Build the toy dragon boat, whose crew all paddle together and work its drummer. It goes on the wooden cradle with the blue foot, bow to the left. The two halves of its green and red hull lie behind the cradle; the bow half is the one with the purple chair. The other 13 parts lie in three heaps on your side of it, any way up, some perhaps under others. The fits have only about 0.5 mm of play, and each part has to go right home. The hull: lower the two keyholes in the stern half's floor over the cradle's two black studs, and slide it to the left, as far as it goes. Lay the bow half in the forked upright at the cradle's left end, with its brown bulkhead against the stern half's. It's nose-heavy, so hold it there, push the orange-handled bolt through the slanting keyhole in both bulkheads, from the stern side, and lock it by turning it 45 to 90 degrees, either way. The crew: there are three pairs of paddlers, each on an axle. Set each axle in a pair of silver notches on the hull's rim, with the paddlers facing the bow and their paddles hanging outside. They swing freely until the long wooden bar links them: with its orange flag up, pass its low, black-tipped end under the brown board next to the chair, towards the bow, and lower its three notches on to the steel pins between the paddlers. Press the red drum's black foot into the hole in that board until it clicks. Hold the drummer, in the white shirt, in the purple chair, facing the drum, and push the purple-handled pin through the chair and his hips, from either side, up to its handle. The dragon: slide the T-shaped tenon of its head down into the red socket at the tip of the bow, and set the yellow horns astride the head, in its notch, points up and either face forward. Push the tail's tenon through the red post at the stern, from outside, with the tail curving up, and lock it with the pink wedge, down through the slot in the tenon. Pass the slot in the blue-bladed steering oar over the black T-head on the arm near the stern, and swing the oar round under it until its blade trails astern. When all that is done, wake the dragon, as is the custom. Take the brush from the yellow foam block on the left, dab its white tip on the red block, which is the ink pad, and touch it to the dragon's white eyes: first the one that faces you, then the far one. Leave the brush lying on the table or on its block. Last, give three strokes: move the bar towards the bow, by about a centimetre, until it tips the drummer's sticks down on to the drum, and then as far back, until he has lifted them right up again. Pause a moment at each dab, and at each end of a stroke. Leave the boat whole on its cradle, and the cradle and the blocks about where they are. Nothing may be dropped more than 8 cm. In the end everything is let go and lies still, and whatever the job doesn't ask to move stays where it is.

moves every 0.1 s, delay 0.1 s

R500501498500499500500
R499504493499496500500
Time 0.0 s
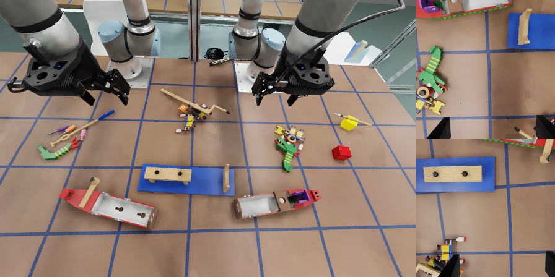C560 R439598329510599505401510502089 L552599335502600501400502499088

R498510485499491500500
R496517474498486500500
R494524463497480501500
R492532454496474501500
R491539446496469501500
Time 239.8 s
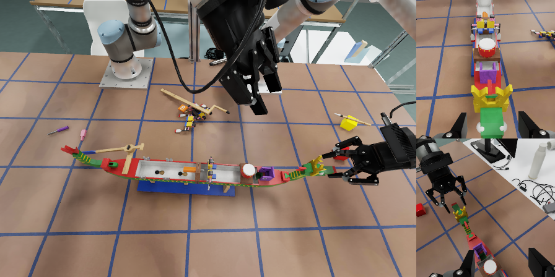C560 R526562299554577466443503418060 L593620296427568504505500600057

R394565466519520518500
R367576471524523521500
R399556482518518516500
R368567489525522520500
R397551495519517515500
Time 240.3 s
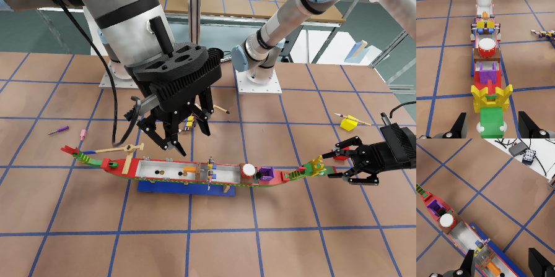C560 R495581289532591473427506432060 L593620296427568504505500600057

R363562506527521520500
R393546508521516515500
R360555523528520519500
R392540522522515515500
R362545540530519518500
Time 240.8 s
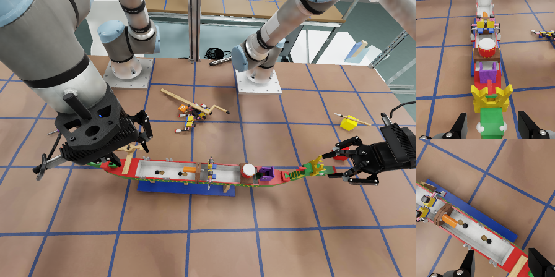C560 R458598290512599492414506449060 L593620296427568504505500600057

R395533534524514514500
R370534553531517517500
R402524544524513512500
R382522562530515514500
R412514550523511510500
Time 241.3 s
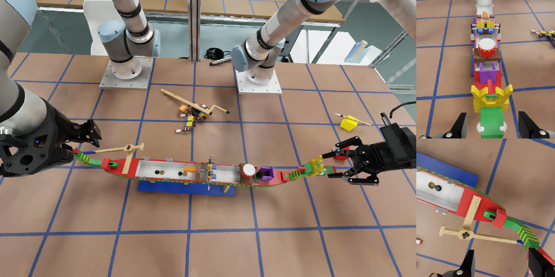C560 R419609303495597522406503467060 L593620296427568504505500600057

R397511567529513511500
R391506578533513511500
R413503565527510509500
R413498571529510508500
R422494569528509506500
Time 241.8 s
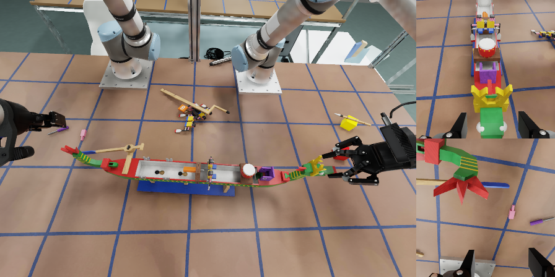C560 R390612323490586551402500480060 L593620296427568504505500600057

R431491565526508505500
R446491553521506503500
R464493536514504502500
R479495521508502501500
R489497511504501500500
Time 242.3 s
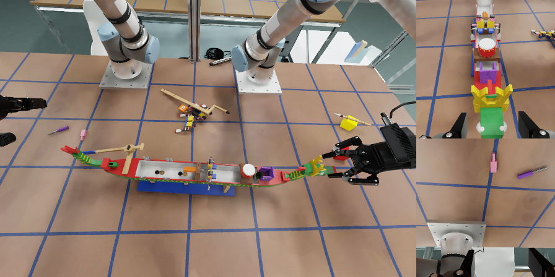C560 R373610339491572569401500486060 L593620296427568504505500600057

R495498506
R497499503
R499499502
hold
hold
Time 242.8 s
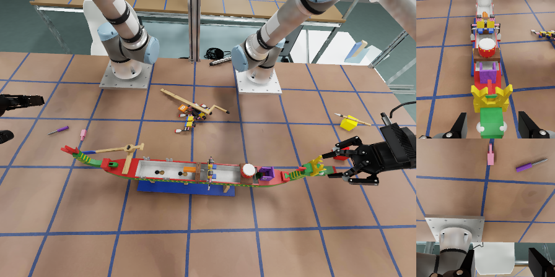C560 R371610340491571570401501487060 L593620296427568504505500600057

R500511498
R498540493
R497580490
R497618491
R498603493
R501616500
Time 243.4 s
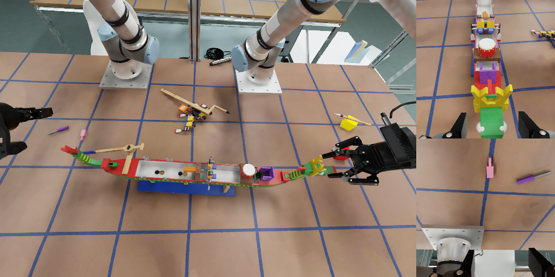C560 R371625339491571570401501487060 L593620296427568504505500600057

R503612506
R504598509
R504572508
R503545506
R502525504
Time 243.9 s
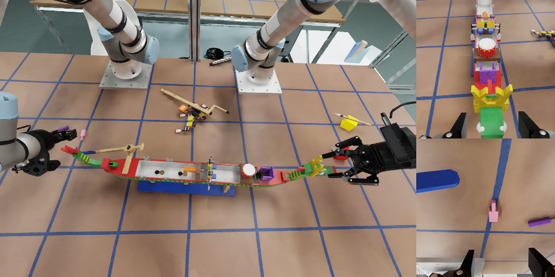C560 R371656340491571570401501487060 L593620296427568504505500600057

R501512502
R501505500
hold
R500497499
R500496499
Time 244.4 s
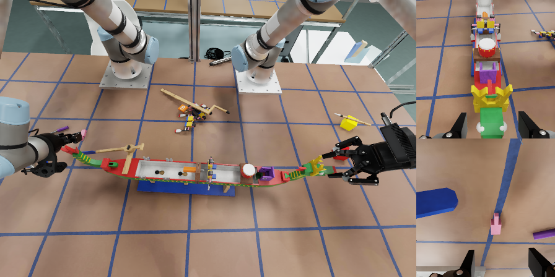C560 R371661341491571570401501487060 L593620296427568504505500600057

R500496499
R500496499
R500497499
R500498499
hold
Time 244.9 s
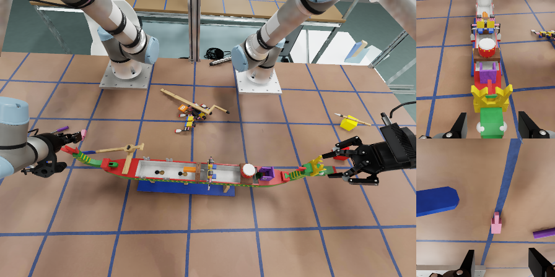C560 R371660341491571570401501487060 L593620296427568504505500600057

hold
hold
hold
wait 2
R499506504497500500479
R499511507493500499479
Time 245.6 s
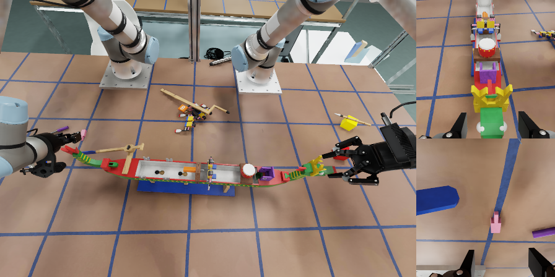C560 R371659340491571570401501487060 L593620296427568504505500600057

R499515511490500499479
R498518513488500498490
R498516512489500499488
R498517512488500498500
R498517512488500498500
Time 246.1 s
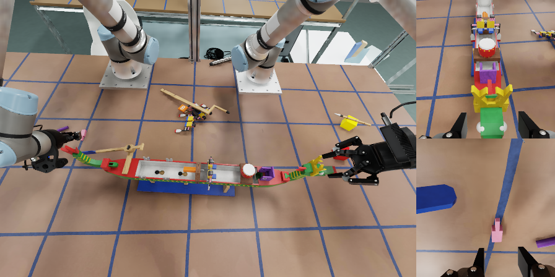C560 R371664343492578562401500487038 L593620296427568504505500600057

R498519513488500498500
R498519513488500498500
R498518512489500499500
R498517511492500499500
R499516510494500499500
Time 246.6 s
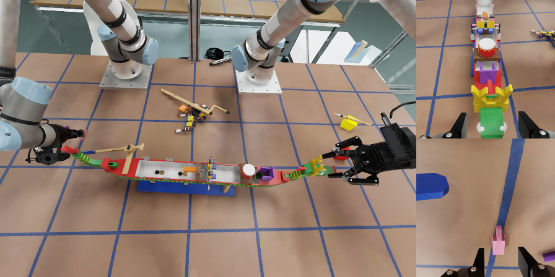C560 R371670347493585552401500487038 L593620296427568504505500600057

R499515509496500500500
R499514509
R499510507
R499508505
R499506504
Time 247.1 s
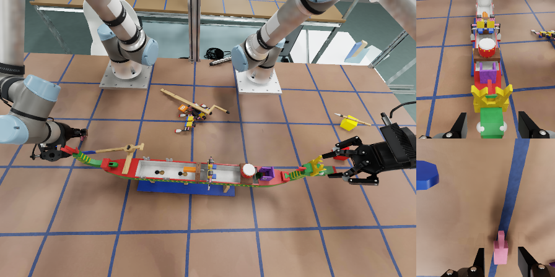C560 R370674349493587549401500487038 L593620296427568504505500600057

R499504503
R499503502
R499502502501500499462
R499502502501500499462
R499502501501500499462
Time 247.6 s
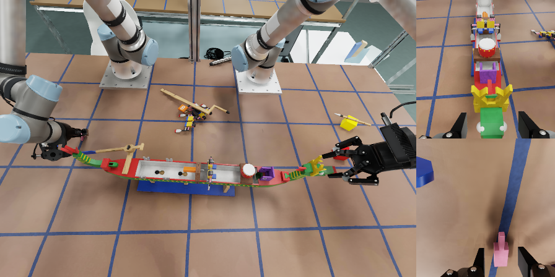C560 R370674350493587548401500487038 L593620296427568504505500600057

R500501501
R500501500500500500472
R500500500500500500485
R500500500500500500485
R500500500500500500485
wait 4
R500498500
R500496500
R500490500
R500484499
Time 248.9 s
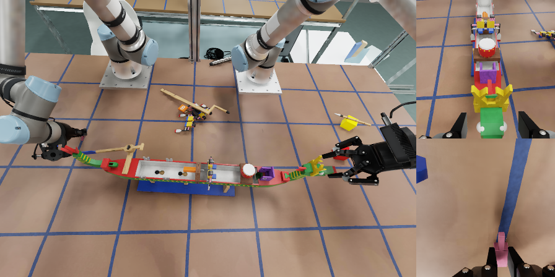C560 R370675350494587549401501487015 L593620296427568504505500600057

R500479499
R500478499
R500483499
R500488499
R500492499
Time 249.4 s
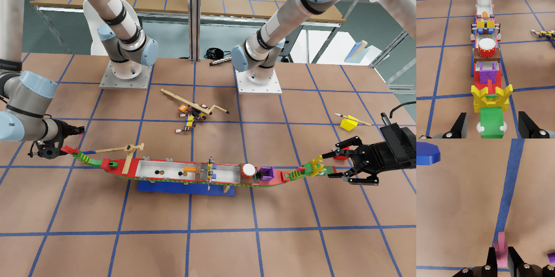C560 R370670350494587549401501487015 L593620296427568504505500600057

R500495499
R500497499
R500498499
hold
hold
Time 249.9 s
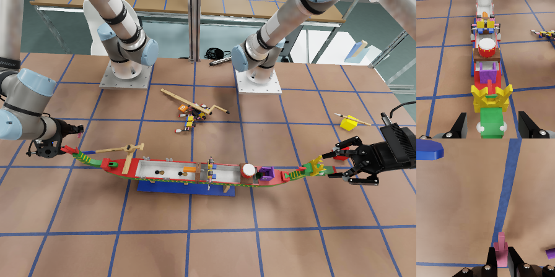C560 R370668350494587549401501487015 L593620296427568504505500600057

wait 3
R500494500
R500488501
R500483501
R500483501
R500487501
R500491500
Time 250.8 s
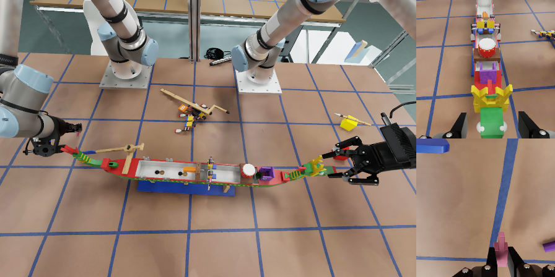C560 R370665350494587549401501487016 L593620296427568504505500600057

R500495500
R500497500
hold
R501495498499499499490
R502484493494497497490
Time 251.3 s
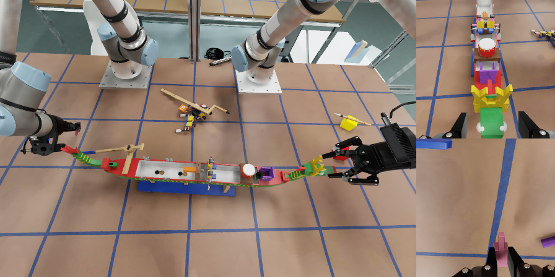C560 R370663350494587549401501487016 L593620296427568504505500600057

R505466485486493495490
R509443476477488493490
R514420469468482492490
R519397465460476492490
R525377466454469494490
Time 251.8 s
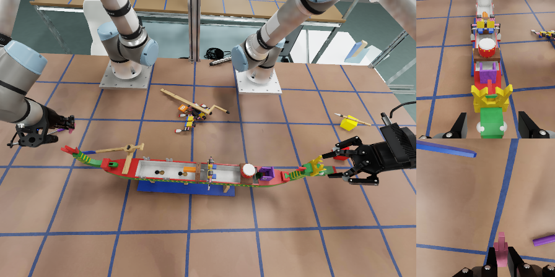C560 R372651345495594533403503478016 L593620296427568504505500600057

R521400475463475496490
R526389480460470500490
R532380487458467504490
R539367494454462509490
R533393498463470508490
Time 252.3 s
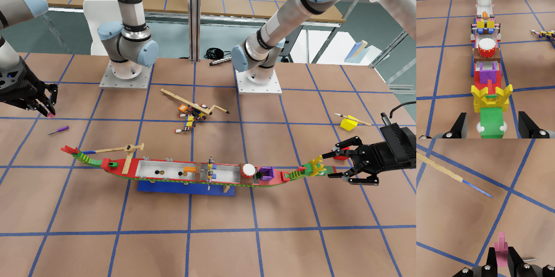C560 R380613336495599484416487448016 L593620296427568504505500600057

R537391506463469512490
R539395512465470515490
R542398517466470517490
R540409520469473517490
R533430518476479514490
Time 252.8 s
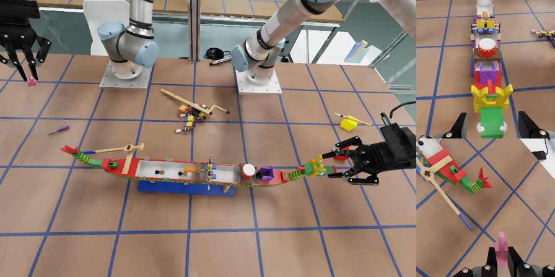C560 R391583338494586449437457435016 L593620296427568504505500600057

R522455513484486510490
R513474508491492506490
R506488504496496503490
R503495502498498502490
hold
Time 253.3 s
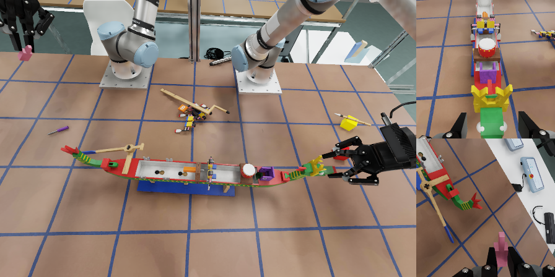C560 R398569342494575435452441436016 L593620296427568504505500600057

hold
hold
hold
R501502497500499500490
R504505491499496501490
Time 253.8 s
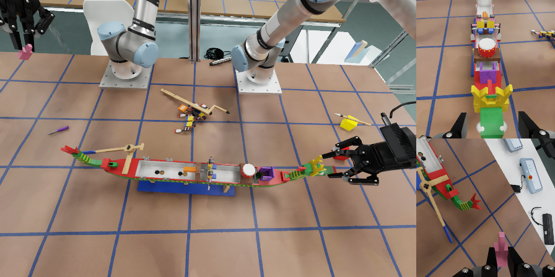C560 R398569342494575434452440436016 L593620296427568504505500600057

R511510482497490503490
R519516472495483505490
R529522462493476508490
R540529456491470510490
R551534453489465512490
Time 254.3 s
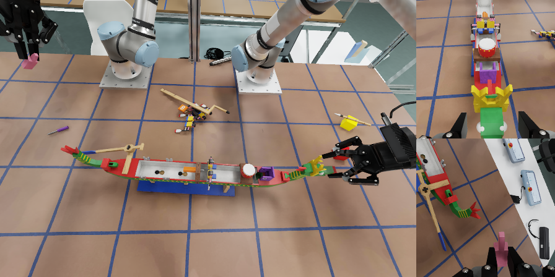C560 R403573335501572430466435432016 L593620296427568504505500600057

R562540453486461514490
R572544458484458516490
R581547466481455517490
R588548476479454517490
R593548487478454517490
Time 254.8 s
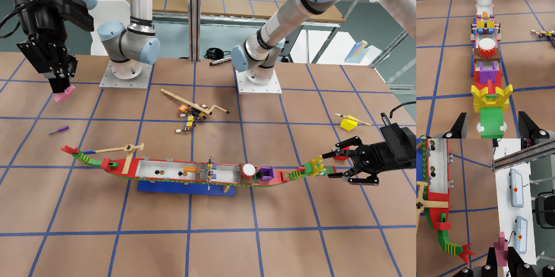C560 R423585321522562424506422438016 L593620296427568504505500600057

R594546499477456517490
R592543510477458516490
R587539518477462515490
R579534524479466513490
R568529527481470511490
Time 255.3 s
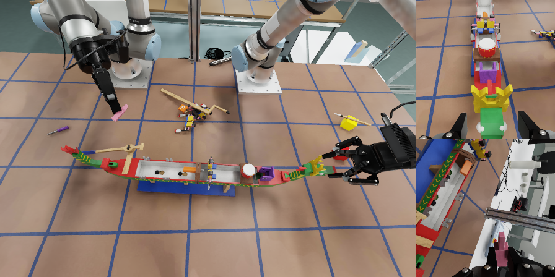C560 R450598322546549426542415469016 L593620296427568504505500600057

R555523526484476509490
R540517521488482506490
R526511514492489504490
R515506508496494502490
R507503504498497501490
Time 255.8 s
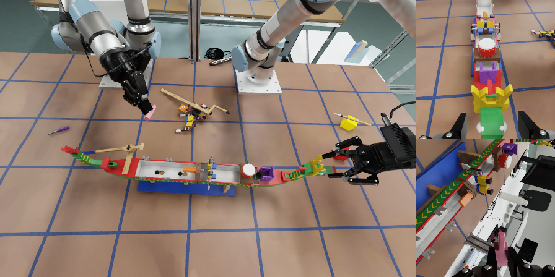C560 R463603328557543430552415490016 L593620296427568504505500600057

R503502502
hold
hold
R502500498499499500490
R508496494497497501490
R516491489492494501490
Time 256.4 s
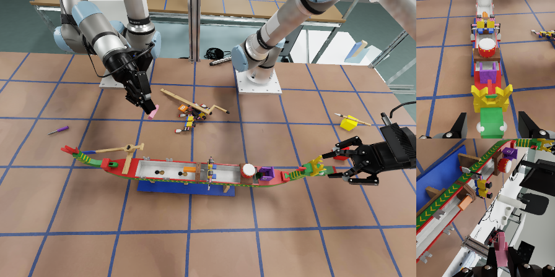C560 R465604329558543431553416492015 L593620296427568504505500600057

R527486483486490503490
R539482478480485504490
R550481476475482505490
R562483476470478505490
R571487480466476505490
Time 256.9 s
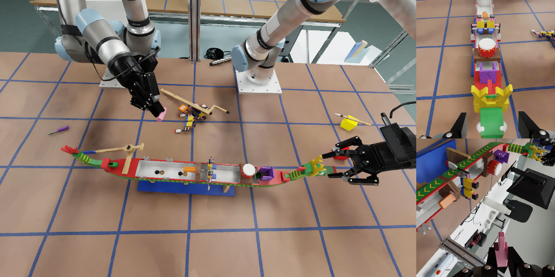C560 R475599323566532432556418515015 L593620296427568504505500600057

R579494487462474505490
R585503496459473505490
R588513507458473505490
R589523519457474504490
R586533530457475503490
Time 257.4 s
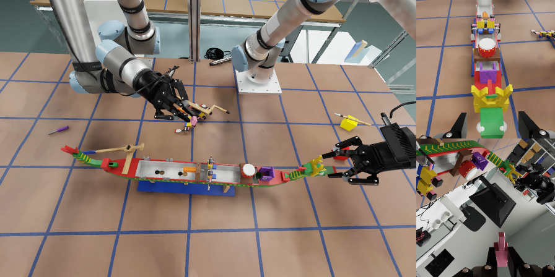C560 R500599321582511444549437560015 L593620296427568504505500600057

R581540540459477502490
R573546547461478501490
R564548550465481500490
R553546549469484499490
R541540543475487499490
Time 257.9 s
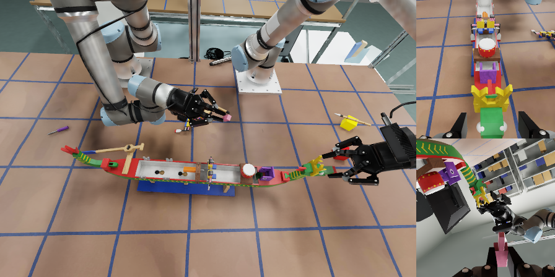C560 R521610332592495462534466588015 L593620296427568504505500600057

R529531534481491499490
R518521522488494499490
R510512513493496500490
R505506506497498500490
R503503502
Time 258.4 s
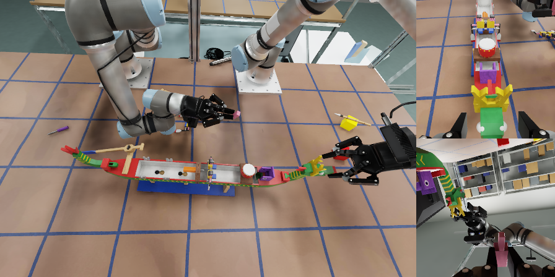C560 R529619341595488473525483595015 L593620296427568504505500600057

hold
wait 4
L501485499
L500456499
L500441500
L500446500
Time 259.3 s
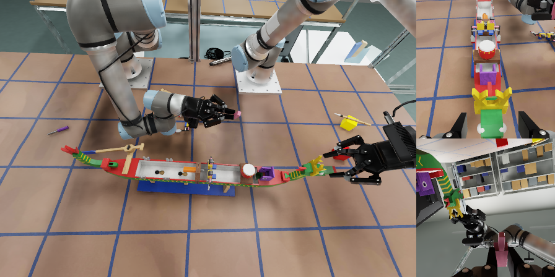C560 R530619341596488473524483596015 L593617296427568504505499600057

L500461501
L500477501
L500488501
L500494500
L500496500
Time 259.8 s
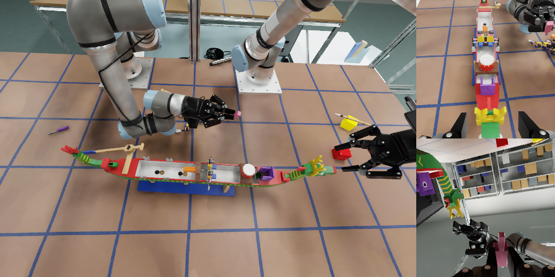C560 R530619341596488473524483595015 L593606296427568504505499600057

L500498500
hold
hold
L492502505501501501500
L471506517503503505500
L440512537506506511500
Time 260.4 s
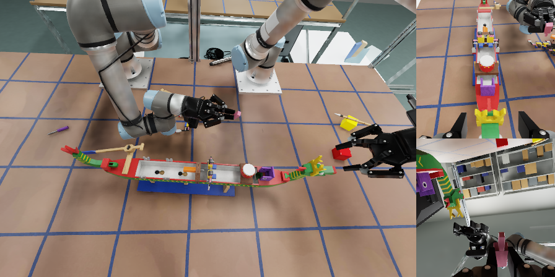C560 R530619341596488473524483595015 L592605297427568504505499600057

L408516559509509517500
L384519581512511521500
L404515569510509518500
L399514579512509519500
L402513584512509519500
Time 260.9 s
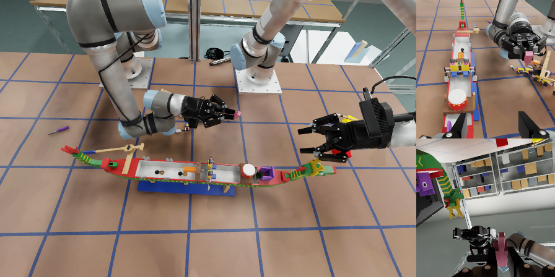C560 R530619341596488473524483595015 L565609315417554517515492599057

L424510567510507515500
L429508566509506514500
L446506553507504510500
L462504538505503507500
L476503524504501504500
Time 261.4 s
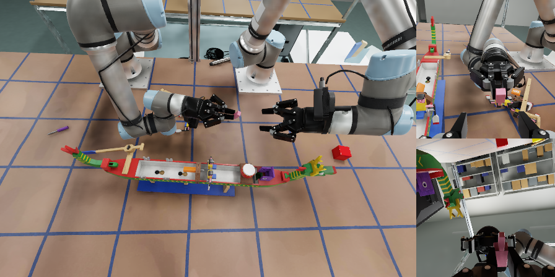C560 R530619341596488473524483595015 L545612333412540527523486596057

L487502513502501502500
L493502507
L496501504
L497501502
L498501501
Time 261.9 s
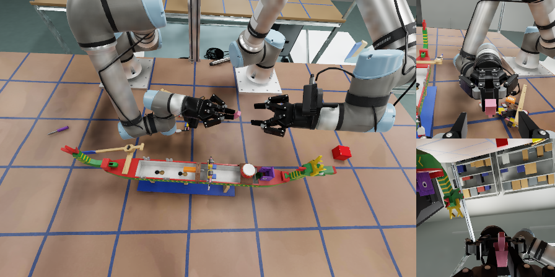C560 R530619341596488473524483595015 L540612338412537529524484596057

hold
hold
hold
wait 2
L497501501500500500475
L493503502500500500475
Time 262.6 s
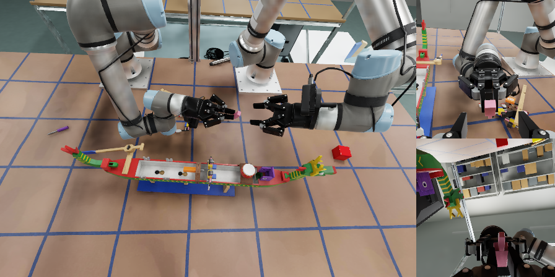C560 R530619341596488473524483595015 L540612338412537529524484596057

L490504503500500500475
L489504504
L488504504500500499487
L489504504
L490504503
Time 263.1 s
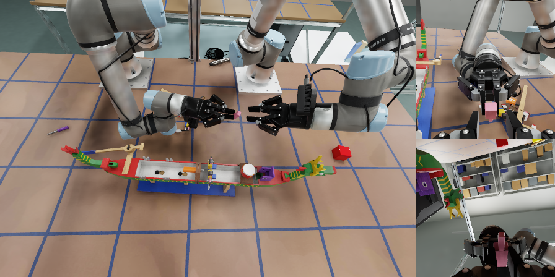C560 R530619341596488473524483595015 L537613338412537529524484596032

L490504503
L491503503
L492503503
L494502502
L495502502
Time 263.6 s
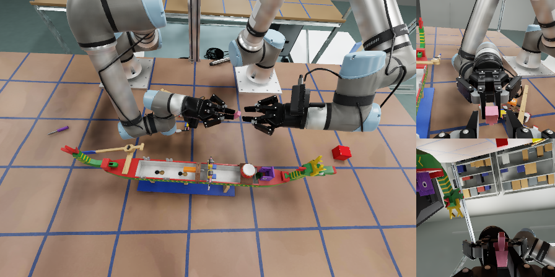C560 R530619341596488473524483595015 L534615339412538529524484596032

L495501502
L495501502
L495501502
L495501502
L496501502
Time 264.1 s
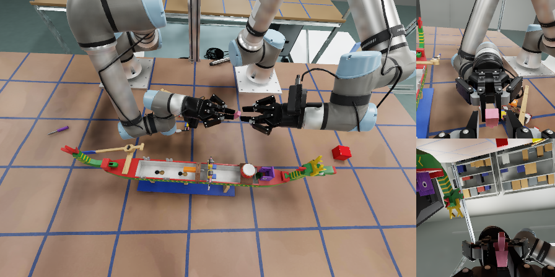C560 R530619341596488473524483595015 L533615340412538529524484596032

L496501502
L496501501
L496501501
L496501501
L496501502
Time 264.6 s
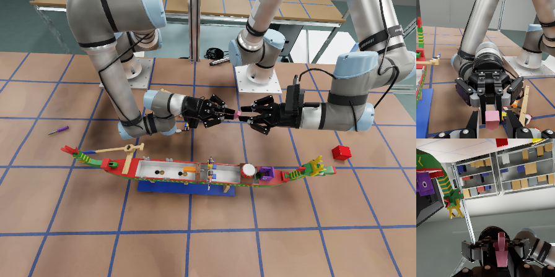C560 R530619341596488473524483595015 L532616340412538529524484596032

L497501501
L497501501
L497501501
L497501502
L497501501
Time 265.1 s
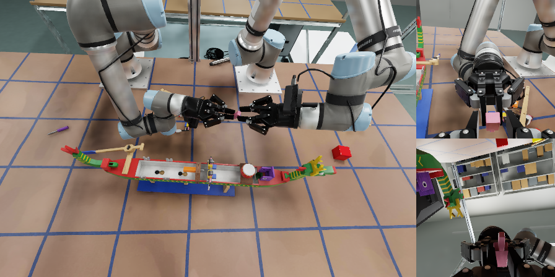C560 R530619341596488473524483595015 L531616340412538529524484596032

L498500501
hold
L499500501500499500468
L500500501500499500468
L500500501500499500468
